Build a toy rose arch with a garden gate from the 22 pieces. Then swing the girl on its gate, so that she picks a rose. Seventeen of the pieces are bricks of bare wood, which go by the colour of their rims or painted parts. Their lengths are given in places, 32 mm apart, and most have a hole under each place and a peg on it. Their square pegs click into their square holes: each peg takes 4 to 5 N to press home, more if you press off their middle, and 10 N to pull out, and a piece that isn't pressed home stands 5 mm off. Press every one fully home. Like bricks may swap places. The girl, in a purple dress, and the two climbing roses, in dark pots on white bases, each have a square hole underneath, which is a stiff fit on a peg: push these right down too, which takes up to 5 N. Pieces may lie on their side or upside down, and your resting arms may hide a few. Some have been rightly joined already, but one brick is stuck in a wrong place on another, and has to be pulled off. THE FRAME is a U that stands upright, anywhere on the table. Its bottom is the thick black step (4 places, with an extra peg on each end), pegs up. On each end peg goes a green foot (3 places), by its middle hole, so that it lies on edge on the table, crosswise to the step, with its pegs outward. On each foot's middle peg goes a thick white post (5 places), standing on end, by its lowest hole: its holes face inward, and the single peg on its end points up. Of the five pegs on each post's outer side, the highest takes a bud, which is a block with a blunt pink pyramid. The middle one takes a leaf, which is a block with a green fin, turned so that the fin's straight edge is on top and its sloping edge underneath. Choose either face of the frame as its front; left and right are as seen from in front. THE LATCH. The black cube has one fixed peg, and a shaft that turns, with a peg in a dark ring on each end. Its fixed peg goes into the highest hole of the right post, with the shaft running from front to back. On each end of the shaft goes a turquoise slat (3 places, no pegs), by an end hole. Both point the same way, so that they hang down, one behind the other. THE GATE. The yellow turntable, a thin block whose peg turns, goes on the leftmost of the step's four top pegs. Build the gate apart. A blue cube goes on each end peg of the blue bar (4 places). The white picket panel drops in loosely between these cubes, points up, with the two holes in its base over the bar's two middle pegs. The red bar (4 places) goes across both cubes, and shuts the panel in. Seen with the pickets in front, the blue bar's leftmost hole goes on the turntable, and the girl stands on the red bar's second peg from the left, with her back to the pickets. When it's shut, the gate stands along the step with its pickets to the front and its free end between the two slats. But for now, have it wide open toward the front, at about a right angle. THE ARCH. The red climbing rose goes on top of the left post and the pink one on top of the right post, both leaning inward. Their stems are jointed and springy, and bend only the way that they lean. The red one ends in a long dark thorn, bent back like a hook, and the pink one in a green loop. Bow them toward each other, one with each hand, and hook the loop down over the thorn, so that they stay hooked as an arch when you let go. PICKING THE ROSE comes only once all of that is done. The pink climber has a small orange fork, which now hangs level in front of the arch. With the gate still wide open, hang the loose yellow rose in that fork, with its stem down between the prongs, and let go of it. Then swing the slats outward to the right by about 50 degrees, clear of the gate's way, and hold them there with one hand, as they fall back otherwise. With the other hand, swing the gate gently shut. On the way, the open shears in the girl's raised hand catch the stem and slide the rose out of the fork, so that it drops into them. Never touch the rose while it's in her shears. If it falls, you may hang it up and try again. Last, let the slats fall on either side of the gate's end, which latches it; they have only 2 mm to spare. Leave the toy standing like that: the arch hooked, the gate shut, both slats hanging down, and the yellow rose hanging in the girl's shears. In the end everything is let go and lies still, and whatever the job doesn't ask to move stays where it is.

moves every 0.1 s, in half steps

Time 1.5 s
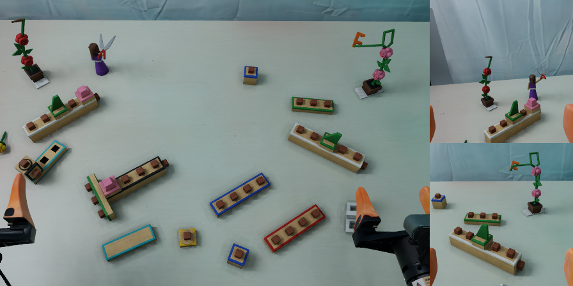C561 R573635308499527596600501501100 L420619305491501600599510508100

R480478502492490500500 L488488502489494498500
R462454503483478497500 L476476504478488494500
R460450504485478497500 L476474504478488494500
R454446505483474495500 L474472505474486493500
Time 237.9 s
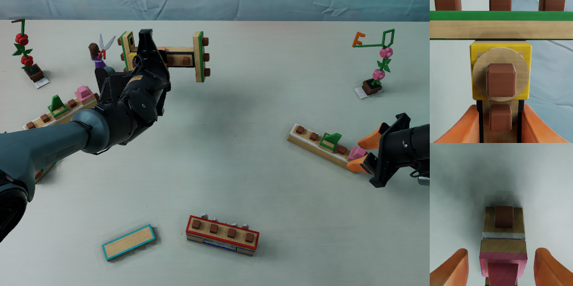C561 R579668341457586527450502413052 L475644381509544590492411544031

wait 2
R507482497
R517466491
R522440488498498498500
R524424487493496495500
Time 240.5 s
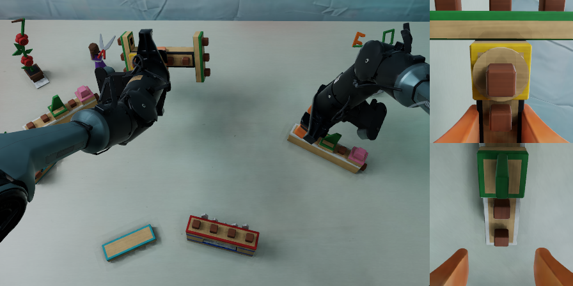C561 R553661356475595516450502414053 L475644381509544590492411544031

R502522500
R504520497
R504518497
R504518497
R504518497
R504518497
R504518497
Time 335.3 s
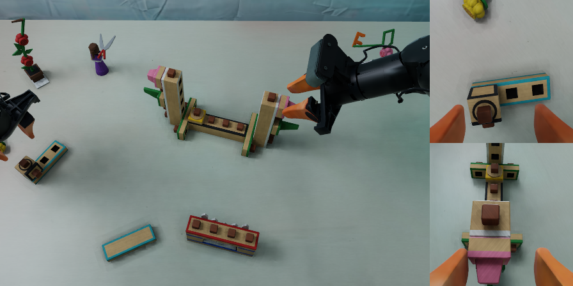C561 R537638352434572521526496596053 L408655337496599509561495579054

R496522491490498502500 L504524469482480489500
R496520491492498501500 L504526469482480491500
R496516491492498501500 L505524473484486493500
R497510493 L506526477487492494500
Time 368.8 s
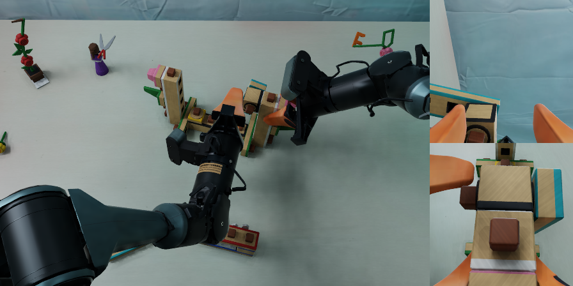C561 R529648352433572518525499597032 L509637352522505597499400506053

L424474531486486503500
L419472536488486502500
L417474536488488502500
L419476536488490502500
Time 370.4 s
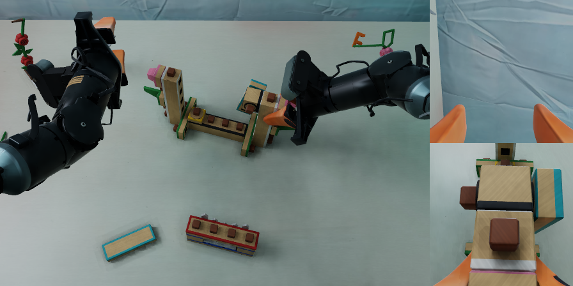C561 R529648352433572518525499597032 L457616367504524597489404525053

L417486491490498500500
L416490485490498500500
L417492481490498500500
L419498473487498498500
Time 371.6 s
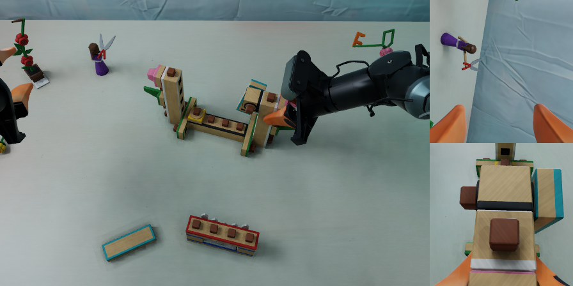C561 R529648352433572518525499597032 L424617347506547588477415547053

L495560432470498479500
L505564432469498477500
L509560441472498479500
L515562442470498479500
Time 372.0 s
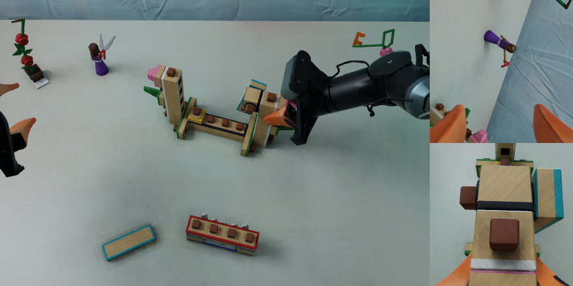C561 R529648352433572518525499597032 L425626336512559580469426560053

L521562441469500477500
L522556447474498479500
L529558448472498479500
L535560447471498477500
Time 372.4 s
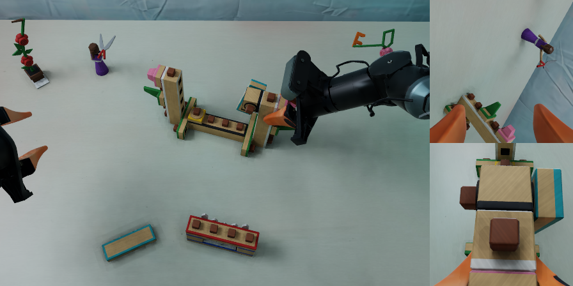C561 R529648352433572518525499597032 L429634328519568570462439569053

L533556449472498479500
L541556447472500479500
L546556444470500479500
L545554447470500479500
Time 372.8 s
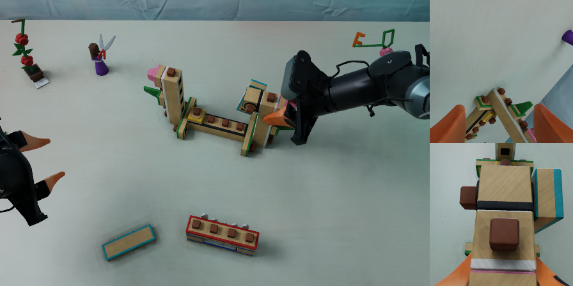C561 R529648352433572518525499597032 L436642319527576560457454578053

L546556444470500479500
L548556442470502481500
L548554442470502481500
L550552440468500482500
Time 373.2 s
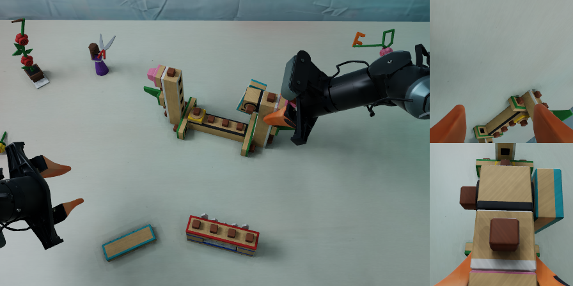C561 R529648352433572518525499597032 L443650310535581547456469584053

L551552437468500482500
L553554435466500482500
L551554435466500484500
L546552440469498488500
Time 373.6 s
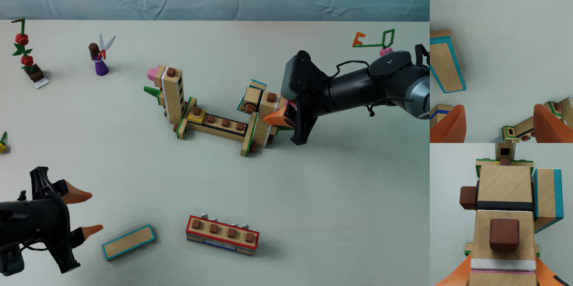C561 R529648352433572518525499597032 L452656300542584535457485589053

L537546446471498489500
L523534463478496492500
L517534472483494495500
L514532479485494497500
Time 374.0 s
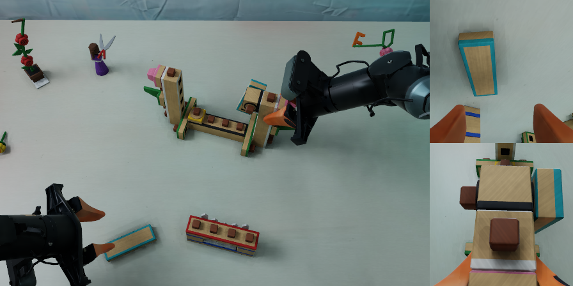C561 R529648352433572518525499597032 L456661294546585527458494591053

L513534481485494499500
L509530484485494499500
L506524487488494500500
L504524491490494500500
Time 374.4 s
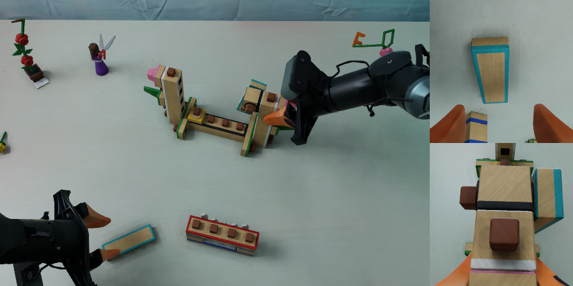C561 R529648352433572518525499597032 L458663293546586524458497591053

L505524495492494500500
L506526497492494500500
L506526497494496501500
L503522495494498501500
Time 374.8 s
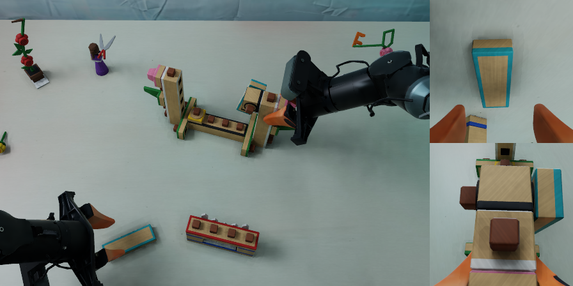C561 R529648352433572518525499597032 L459666293546586524457498590053

L501518494494498501500
L499514492494496501500
L499514492494496501500
L497514493494496501500
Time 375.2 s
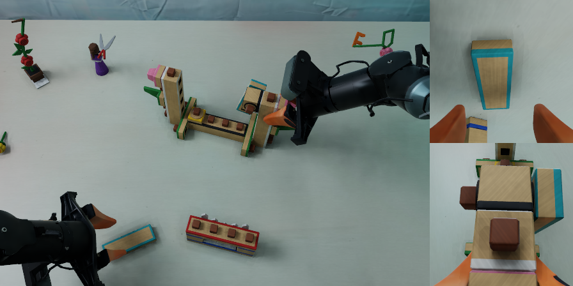C561 R529648352433572518525499597032 L460666293546586524457497590053

L497512493494496501500
L497512493492496500500
L497512493492496500500
L497512493492498501500
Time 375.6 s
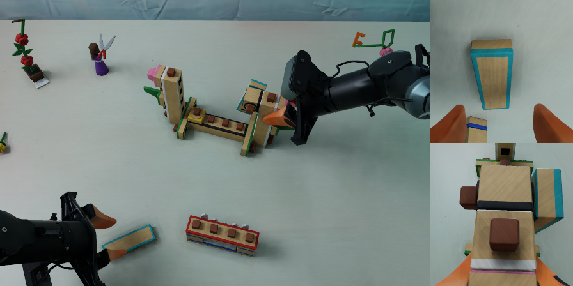C561 R529648352433572518525499597032 L460666293546585524457497590053

L497512493494496501500
L497510493494496501500
L495510493494496501500
L497512493492496501500
L497512493492496501500
L497512493492496501500
L497510493494498501500
L497510493494498501500
L497510493494498501500
L495512493494496501500
L495512493494496501500
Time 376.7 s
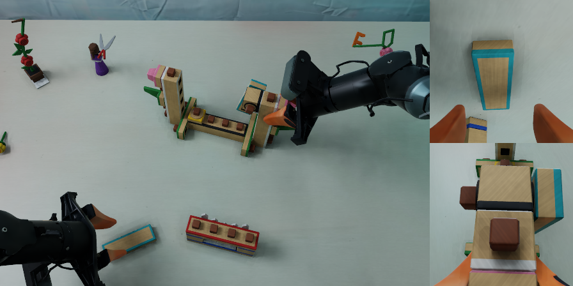C561 R529648352433572518525499597032 L460666293546586524457498590053

L497510493494498501500
L497508494494498501500
L497508494494496501500
L497508496
L497508496
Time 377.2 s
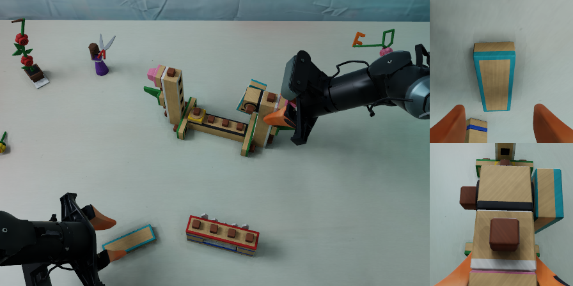C561 R529648352433572518525499597032 L460667293546586524456498590053

L497508496
L497508496
L497508496
L497508496
L497508496
L497506496
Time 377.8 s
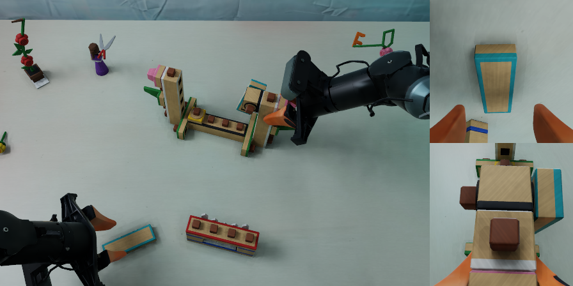C561 R529648352433572518525499597032 L460667293545586523456499590053

L497504496
L497504496
L497504496
L504520497
L508534499494500501500
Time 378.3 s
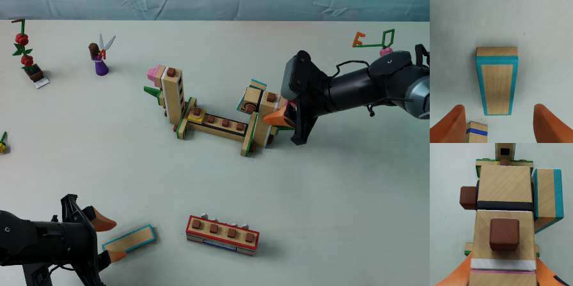C561 R529648352433572518525499597032 L460668293545586522456500590053

L508532499
L509526502
L509524502
L507518503
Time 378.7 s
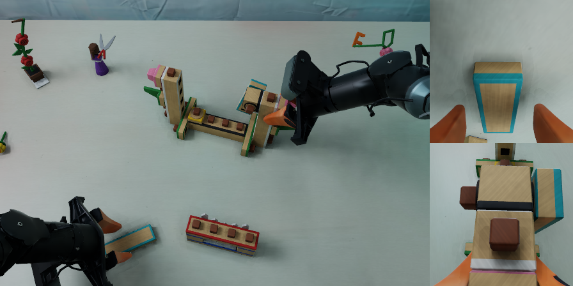C561 R529648352433572518525499597032 L461673293544587521456501590053

L506516501
L506516499
L506520499
L504514499
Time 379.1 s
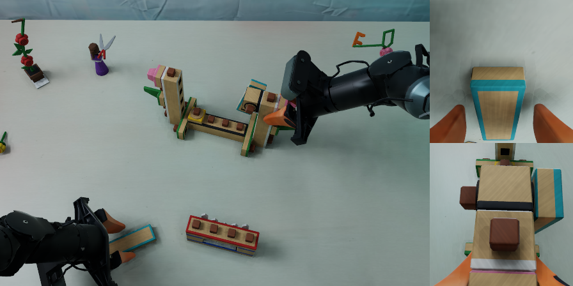C561 R529648352433572518525499597032 L462675294544587521456501590053

L502512500
L502510498
L504512497
L504512497
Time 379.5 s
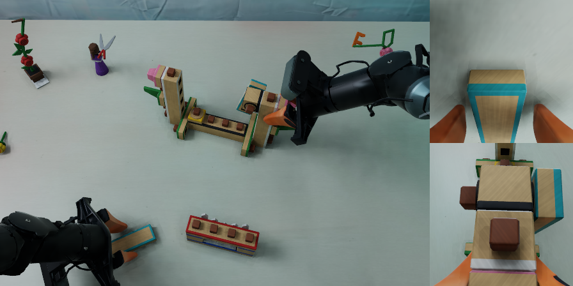C561 R529648352433572518525499597032 L463676294544587521456501590053

L502510498498500500484
L499506496498498500484
L497504496498500500492
L497504494
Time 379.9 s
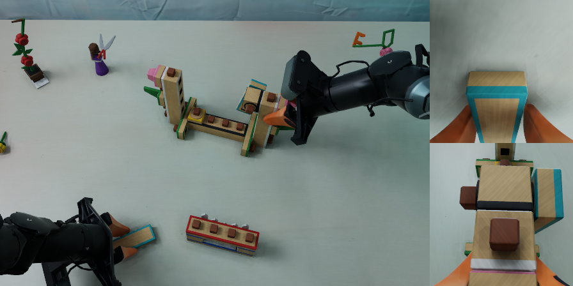C561 R529648352433572518525499597032 L463677294544587521455501589038

L497504496
L499504494
L499504494498500500462
L499504494498500500462
L497504494498500500470
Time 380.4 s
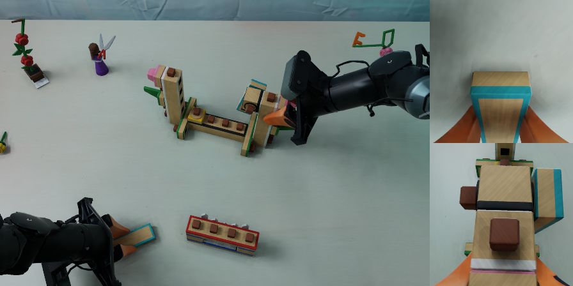C561 R529648352433572518525499597032 L463677294544587521455501590031

L497504496498500500470
L499504494498500500470
L499504494
L499504494
L497504496
L497504496
L499504496
L499504494
L499504494
L497504496
L497504496
L497504496
L499504494
L499504494
L499504494
L499504494
L499504496
L497504496
L497504496
L499504494
L499504494
L499504494
L497504496
L497504496
L499504496
L499504494
L499504494
L499488496
L497474496
L502452498
L511434502500504498490
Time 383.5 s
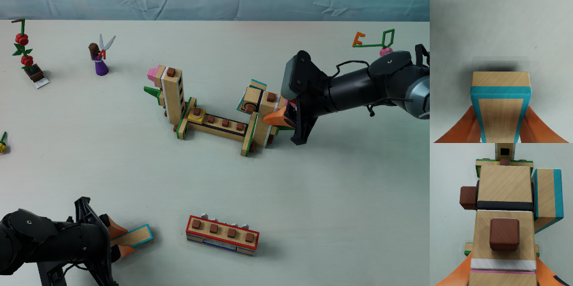C561 R529648352433572518525499597032 L463673294544588520456501590031

L514434499503516504490
L511444496502530512490
L507462495505538517490
L501474496506540521490
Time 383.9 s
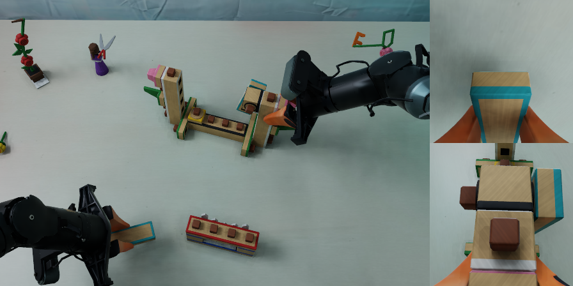C561 R529648352433572518525499597032 L464665294540590515472497596031

L496482501509540525490
L495486505509538527490
L494490509509538527490
L490494512510538529490
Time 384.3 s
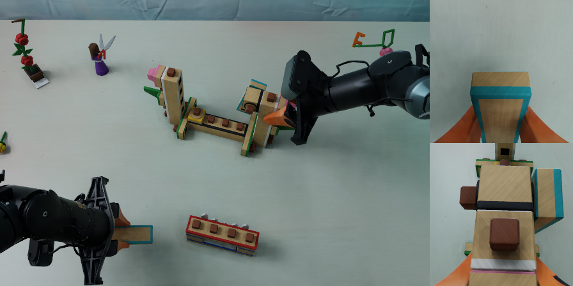C561 R529648352433572518525499597032 L462663295530595512495489599031

L491496516510538529490
L490496520512538530490
L490496524514536530490
L493494526514536530490
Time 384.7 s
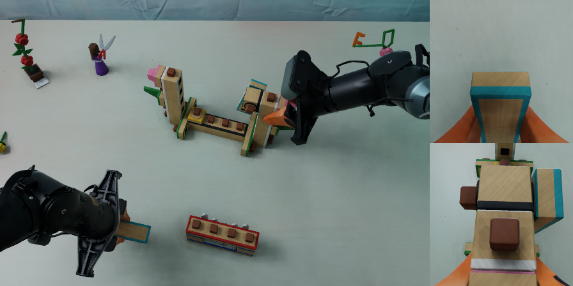C561 R529648352433572518525499597032 L460663299517598513519484597031

L495494529514536530490
L496492533514536530490
L499490537515536528490
L499490539517536527490
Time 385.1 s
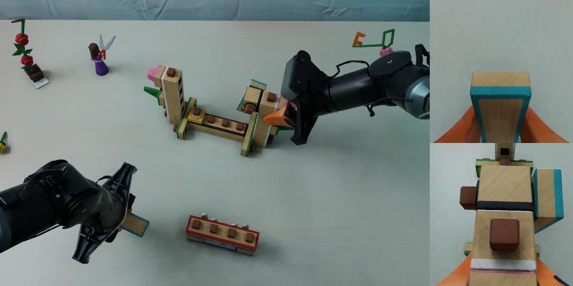C561 R529648352433572518525499597032 L460662305505598519542481589031

L504488540518536529490
L508486543520536529490
L513484544520536529490
L515484546519536527490
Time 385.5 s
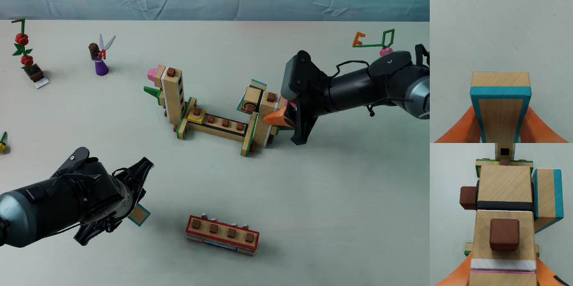C561 R529648352433572518525499597032 L461660312495596528563481575031

L519482547521536526490
L521482547521536526490
L527480548523536526490
L532478549523536526490
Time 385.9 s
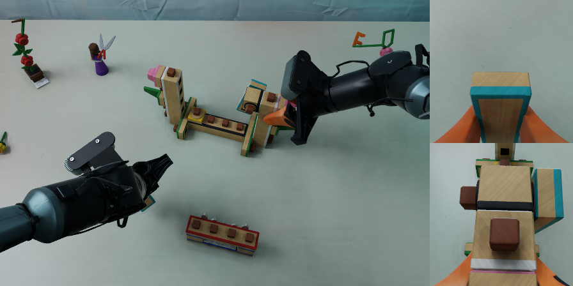C561 R529648352433572518525499597032 L465658320489591541580484558031

L538476548525536526490
L542474547525536526490
L547474544525536526490
L551474543525536524490
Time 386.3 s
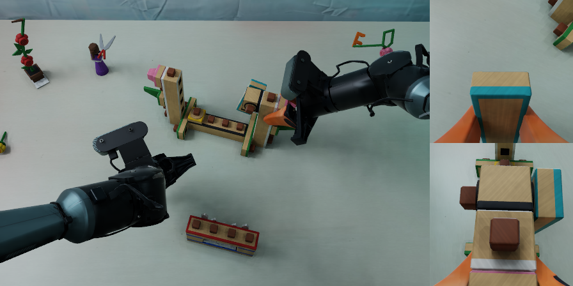C561 R529648352433572518525499597032 L473655327487583554592490538031

L556474540527536523490
L560472539526536521490
L566472536528536521490
L569470534528536521490
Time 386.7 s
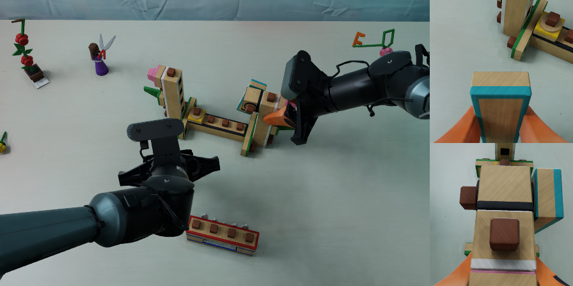C561 R529648352433572518525499597032 L484652333491574567599498516031

L575470531530536519490
L579470528530536519490
L584472525530536517490
L588474522529536515490
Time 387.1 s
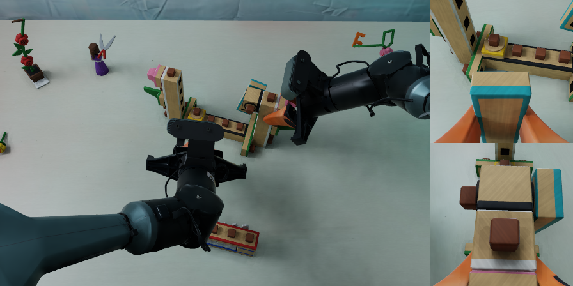C561 R529648352433572518525499597032 L497649337500563578599508493031

L587476518527534513490
L580478515524530510490
L570480513522524508490
L545482510515516503490
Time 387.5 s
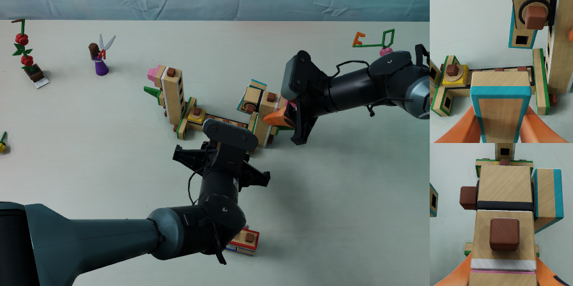C561 R529648352433572518525499597032 L509648339509554584596518478031

L535484514510510500490
L530484519508508499490
L531486523508508499490
L528486521508508499490
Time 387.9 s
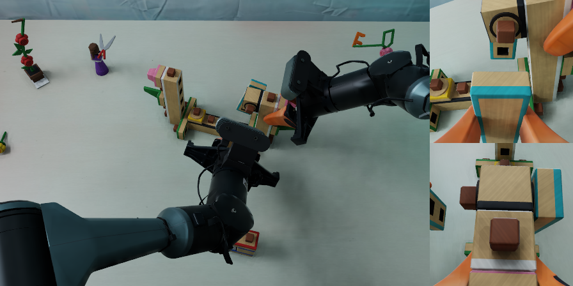C561 R529648352433572518525499597032 L514648341513552585595519474031

L519486517506504499490
L512486518
L508486521
L509486525
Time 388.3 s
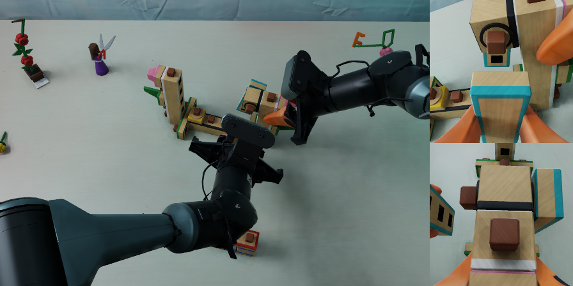C561 R529648352433572518525499597032 L516648343514551585594519473031

L509486525
L506486519
L505486513
L504488509
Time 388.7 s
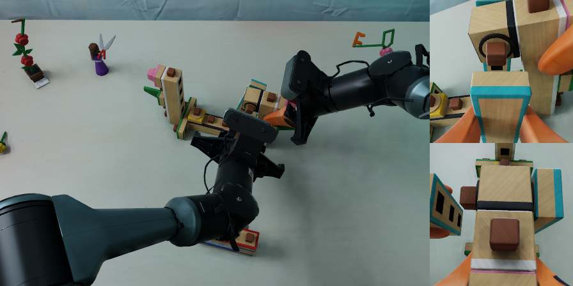C561 R529648352433572518525499597032 L517648345514551585594520473031

L503488507
L501488506
L501488506
L501488506
L501488506
L501488506
L501490506
L503490504
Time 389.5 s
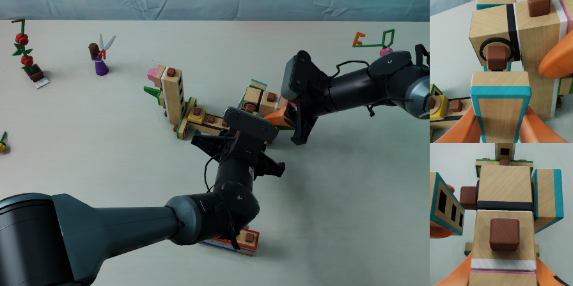C561 R529648352433572518525499597032 L517647345514551585594519473031

L502492502
L502494502
L500496502
L500496502
L500494502
L500494502
L500496502
L500496500
L500496502
L500496502
L500496500
L500494500
L500496500
L500496500
L500496500
L500496502
L500496502
L500496500
L500496500
L500496500
L500496500
L500496500
L500496500
L501496506502500500490
L502494510504500499490
L501494514
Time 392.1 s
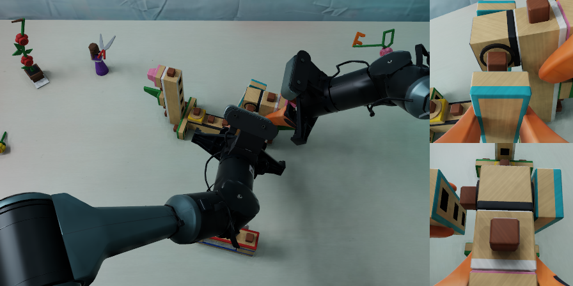C561 R530648352433572518525499597032 L517646346515549586594520472031

L501496516506498497490
L503498514
L502502510
L501504508
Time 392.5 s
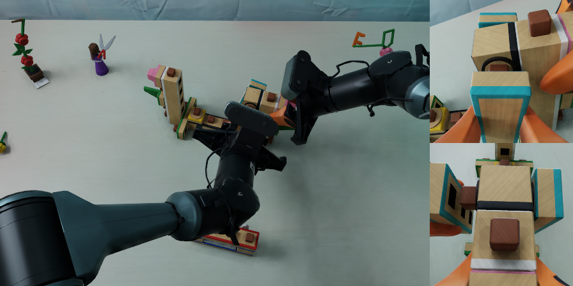C561 R530648352433572518525499597032 L518645348515547587594519473031

L500504510
L502502510
L501500508
L501506506
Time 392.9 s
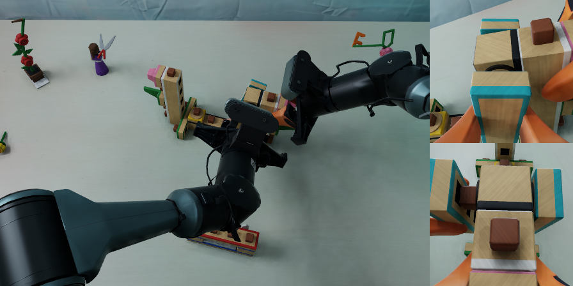C561 R530648352433572518525499597032 L518644349515547587595519473031

L499516504
L497512505
L495508505
L499506504
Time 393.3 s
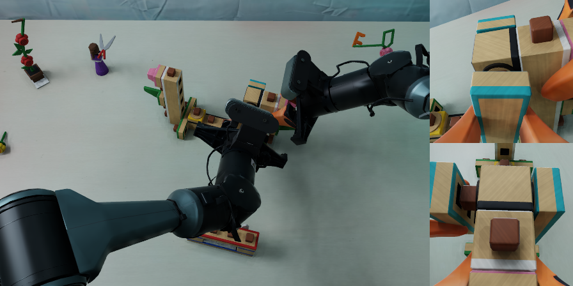C561 R530648352433572518525499597032 L518645349515547587594519473031

L505508503
L501506506
L500506508
L497506507
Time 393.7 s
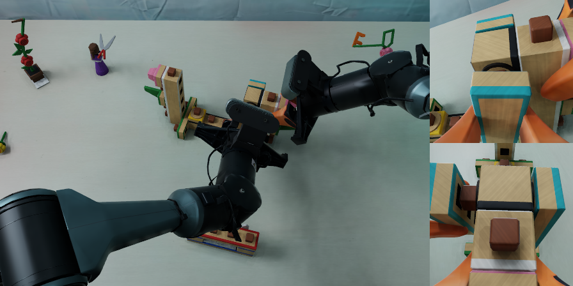C561 R530648352433572518526499597032 L518645349515547587594519473031

L497506507
L497506507
L497506507
L497506507
L497504507
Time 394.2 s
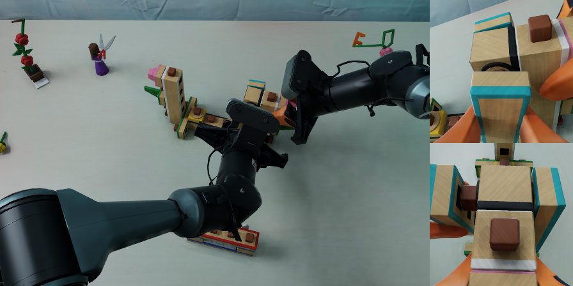C561 R530648352434572518526499597032 L518645349515547587594519473031

L497504505
L497502505
L497502505
L497502505
L497504505
L496502503
L496502503
L494502503
L494504503
L494502503
L496502503
L494504503
L494502503
L494502503
L496502503
L494504503
L494502503
L494502503
L494502503
L491506496
L488506488
L488506488
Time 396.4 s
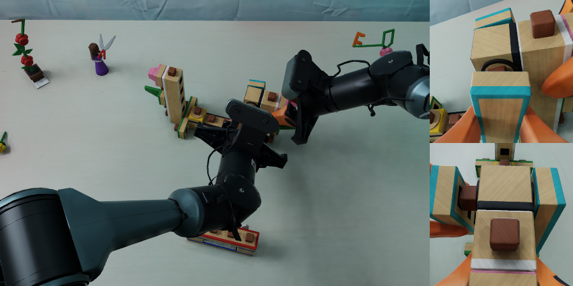C561 R530648352433572518525499597032 L518646349515548587594519473031

L492504489
L497496494
R503502504 L500494498
R503502504 L500494502
L503494504
L503490504
